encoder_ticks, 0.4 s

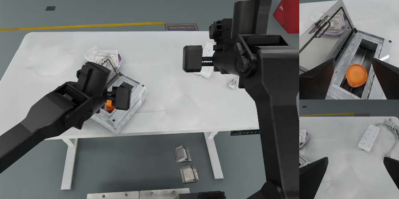R joints 0 79 104 -65 1 0, 350 -254 281, 77 -2 -64, -2 -100 1, 86. L joints -39 80 73 -36 -22 -18, 347 55 149, 76 -13 -63, -18 -98 -1, 57. Camera -33 -50 639, 57 -6 -82, -6 -100 3
2046,2948,3234,1309,2060,2049,86,1607,2961,2879,1642,1798,1838,57

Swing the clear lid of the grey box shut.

2046,2948,3234,1309,2060,2049,86,1807,2987,3104,1476,2002,2012,56
